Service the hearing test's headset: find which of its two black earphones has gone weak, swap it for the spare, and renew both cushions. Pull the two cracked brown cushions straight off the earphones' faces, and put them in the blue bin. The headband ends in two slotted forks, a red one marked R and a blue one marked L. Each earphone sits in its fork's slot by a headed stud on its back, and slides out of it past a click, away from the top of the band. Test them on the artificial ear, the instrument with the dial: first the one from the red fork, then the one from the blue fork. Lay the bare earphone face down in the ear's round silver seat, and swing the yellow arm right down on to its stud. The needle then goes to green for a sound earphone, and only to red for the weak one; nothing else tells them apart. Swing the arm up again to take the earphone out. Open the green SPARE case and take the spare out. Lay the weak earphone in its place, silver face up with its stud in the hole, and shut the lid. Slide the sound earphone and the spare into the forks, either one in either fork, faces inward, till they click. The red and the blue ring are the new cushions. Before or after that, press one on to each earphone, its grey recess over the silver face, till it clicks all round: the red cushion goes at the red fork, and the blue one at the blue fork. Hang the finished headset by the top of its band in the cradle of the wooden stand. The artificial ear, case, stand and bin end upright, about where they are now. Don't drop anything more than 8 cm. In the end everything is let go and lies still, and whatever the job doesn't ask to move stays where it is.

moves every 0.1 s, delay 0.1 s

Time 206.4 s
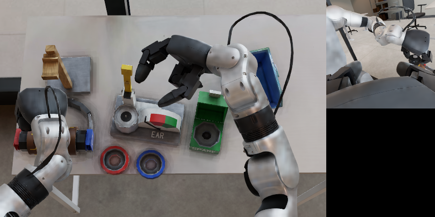C570 R497687329425520436440522577054e545679291 L444727326475596489499511599043e436691272

L493532521508498499490
L493532519507498499490
L494529517507499499490
L493524513506499500490
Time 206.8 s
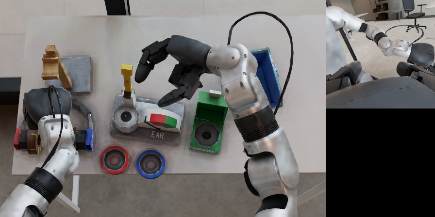C570 R497687329425520436440522577054e545679291 L444739333478597497498502600043e442697273

L494514508503499500490
L495512504
L496512503501500501490
L498512504
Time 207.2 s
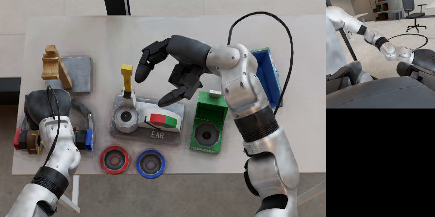C570 R497687329425520436440522577054e545679291 L443744334479598499497500600043e446700274

L497510504
L498506503
L498505503
L498505503
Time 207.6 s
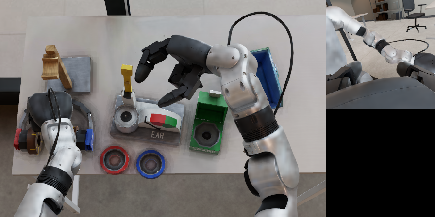C570 R497687329425520436440522577054e545679291 L443748335479598500497500600043e449701275

L499506502
L498506502
L499503502
L498501502
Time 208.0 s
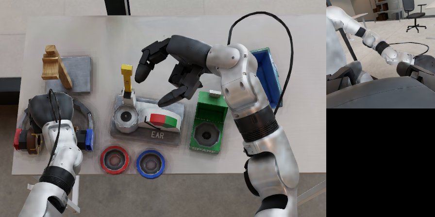C570 R497687329425520436440522577054e545679291 L443750334479598499497500600043e450701275

L499498503
L499498502
L500498502
L500498502
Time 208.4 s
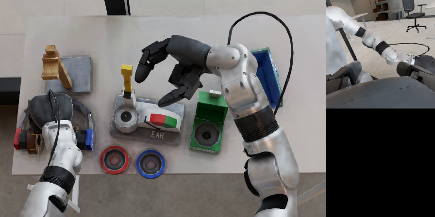C570 R497687329425520436440522577054e545679291 L442751335479598500497500600043e450701275

L500498502
hold
hold
hold
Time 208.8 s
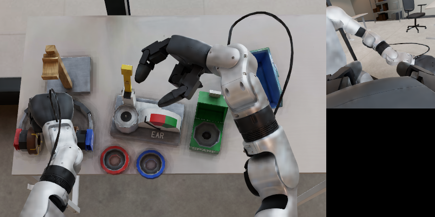C570 R497687329425520436440522577054e545679291 L443750335478598500498499600043e451701275

hold
L500500500501500500516
L500500500501500500516
L500500500501500500511
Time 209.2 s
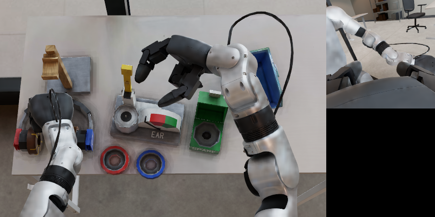C570 R497687329425520436440522577054e545679291 L442750335478597501498498600046e451701275

L501501500500500500508
L500501499500500500507
L500501499500500500506
L499500499500500500506
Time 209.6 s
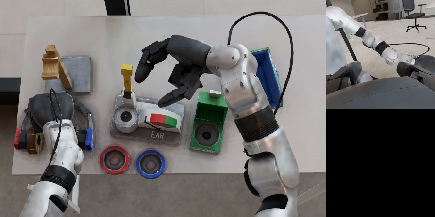C570 R497687329425520436440522577054e545679291 L443750335478598501498498600049e451701275

L499500500500500500505
L500501500500500500505
L500492499499500500505
L500482499499500500505
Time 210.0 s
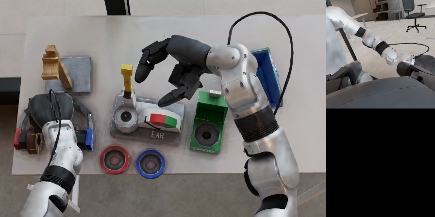C570 R497687329425520436440522577054e545679291 L442749335478598501497499600050e449701275

L502480499500501494507
L505485498500502488507
L505492498500502483508
L506497498500503481507
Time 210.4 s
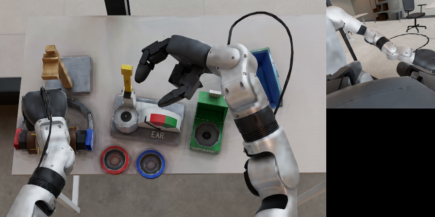C570 R497687329425520436440522577054e545679291 L442744334487599501498499600052e444700273

L505499499500502486507
L503498501500501493506
L502498501500500497505
L500498501500499498505
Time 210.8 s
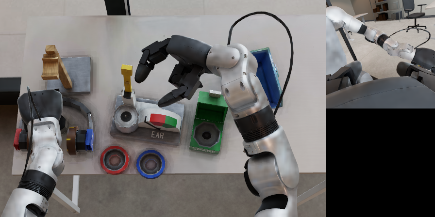C570 R497687329425520436440522577054e545679291 L443744334498600501500499600053e442699272

L500498501500499499505
L500498501500499499505
L500498501500500499505
L500499501501500499505
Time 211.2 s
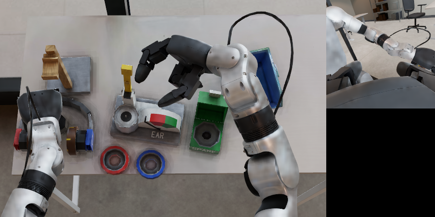C570 R497687329425520436440522577054e545679291 L443744334499600501499499600053e442699272

L501499501501500500505
L501499501501500500505
L501500500500500500505
L501500500500501500505
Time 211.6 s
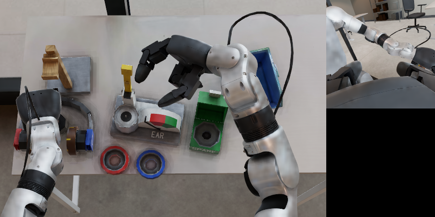C570 R497687329425520436440522577054e545679291 L443743334499600501499499600054e442699272

L501500500500501500505
hold
hold
hold
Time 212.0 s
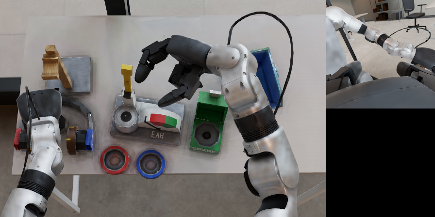C570 R497687329425520436440522577054e545679291 L443744334499600501500499600054e443699272

L499506500
L498510501
L497512500
L497510500
L499509500
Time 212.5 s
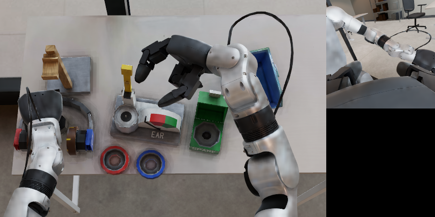C570 R497687329425520436440522577054e545679291 L443746335499600502500498600054e444700272

L499510500
L499510500
L498510500
L498507499
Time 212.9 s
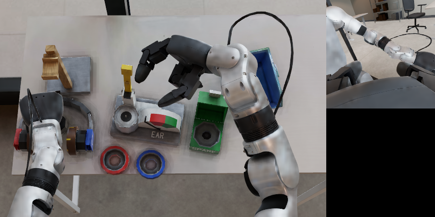C570 R497687329425520436440522577054e545679291 L442749335499600502500498600054e445700273

L499505499
L500502499
L499502499499500499469
L500501499499500499469
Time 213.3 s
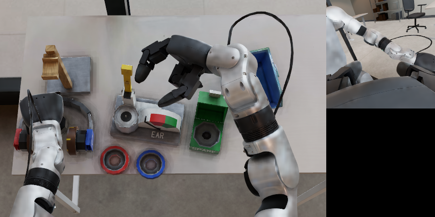C570 R497687329425520436440522577054e545679291 L442750335499600502501498600049e446700274

L499501499499500500477
L499501499500500500485
L499501499499500500485
L499501500500500500485
hold
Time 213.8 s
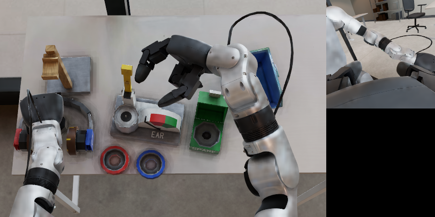C570 R497687329425520436440522577054e545679291 L442750335499600501501499600043e446700274

hold
hold
hold
L501491499
L501482498
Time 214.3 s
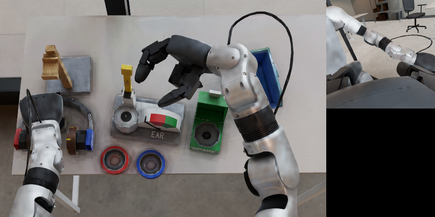C570 R497687329425520436440522577054e545679291 L442750335499600501500499600043e445700273

L515469492500504500490
L528462486500508500490
L538457480501511500490
L542455477502512499490
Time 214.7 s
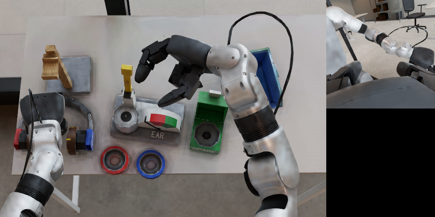C570 R497687329425520436440522577054e545679291 L448739330499600499507501600043e439698269

L541464477502512499490
L538473478502512499490
L530482482502509500490
L528491481502509500490
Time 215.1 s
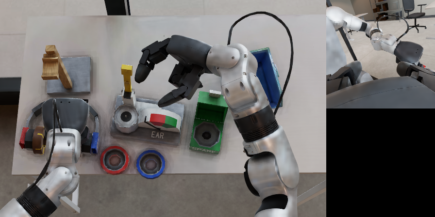C570 R497687329425520436440522577054e545679291 L461729322499600499521501598043e436697267

L528497482502508500490
L527499483503508500490
L521499487503506500490
L517500490502505500490
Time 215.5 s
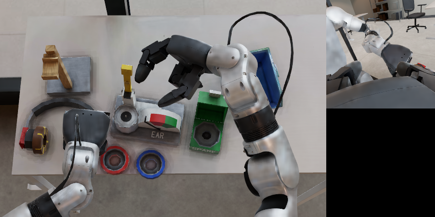C570 R497687329425520436440522577054e545679291 L470730316499600500530501595043e437699267

L514501491502504499490
L513501493502504499490
L511499494502503499490
L510499496502503499490
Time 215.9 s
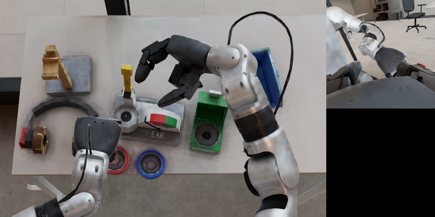C570 R497687329425520436440522577054e545679291 L475731313498600499535501594043e438700266

L509498496502502499490
L508499496502502499490
L508499496502502499490
L507498497
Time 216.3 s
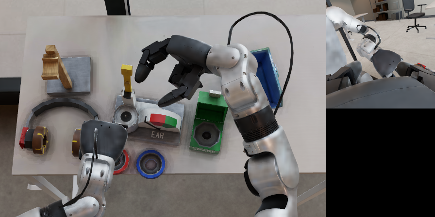C570 R497687329425520436440522577054e545679291 L477732312498600500537501593043e439701267

L505498498
L503497500
L502497500
L503497500
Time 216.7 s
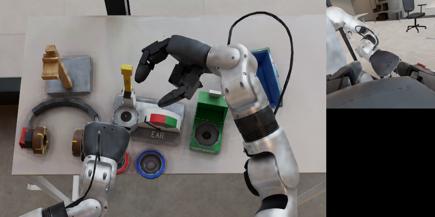C570 R497687329425520436440522577054e545679291 L477732311498600500537501593043e440701267

L503497500
L501497501
hold
hold
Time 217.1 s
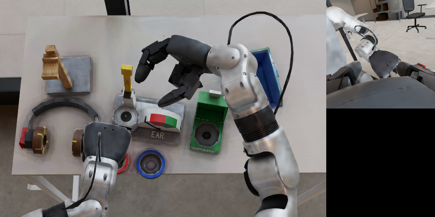C570 R497687329425520436440522577054e545679291 L478731311499600501537499593043e440701266

hold
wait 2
L508505500500504500490
L516510499500507500490
L525518499499511500490
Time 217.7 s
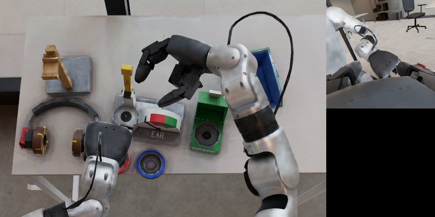C570 R497687329425520436440522577054e545679291 L481732311500600502541498591043e441702267

L527521499499512501490
L523518500499511501490
L518515501500509501490
L516513500500508501490
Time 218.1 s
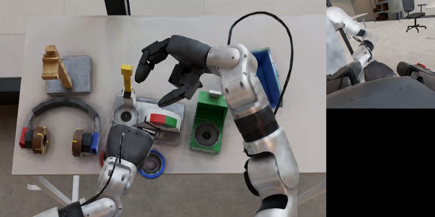C570 R497687329425520436440522577054e545679291 L489738311500600501552499585043e446705268

L515511500499507501490
L513509500499506500490
L511508500499505500490
L509507500500504500490
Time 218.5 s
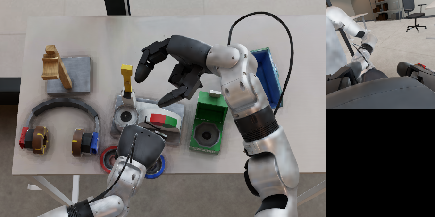C570 R497687329425520436440522577054e545679291 L494741311500600501559499581043e449706269

L507505500
L504506500
L502507500
L501509500
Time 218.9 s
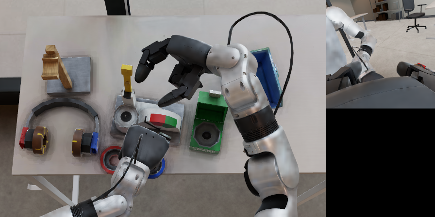C570 R497687329425520436440522577054e545679291 L495743312500600502560499580043e450707269

L502508499
L501505498
L501503498
L502502498
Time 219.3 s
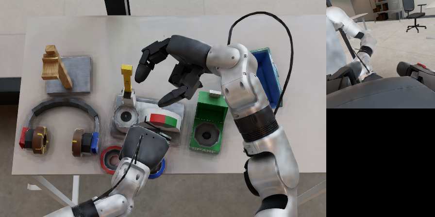C570 R497687329425520436440522577054e545679291 L495744312500600502560499580043e450707268

L502502499
L502502499
hold
hold
hold
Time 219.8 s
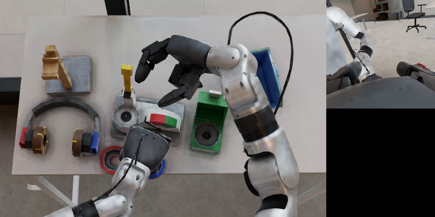C570 R497687329425520436440522577054e545679291 L495745311500600501560499580043e451707268

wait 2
L500500500
hold
L500502500
L500503500
L500504500
L500504499
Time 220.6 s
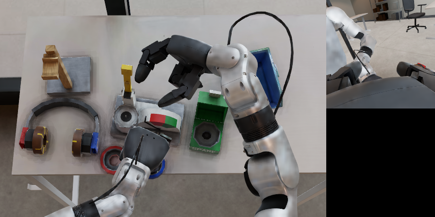C570 R497687329425520436440522577054e545679291 L495745312500600502560499580043e451707268

L500505498
L500505498
L499506498
L499508497
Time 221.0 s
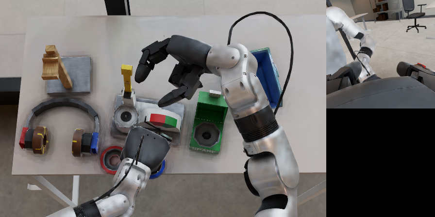C570 R497687329425520436440522577054e545679291 L496746312500600503560497580043e451708268

L498510496
L497513494496500501490
L496513493495500502490
L496514490494500502490
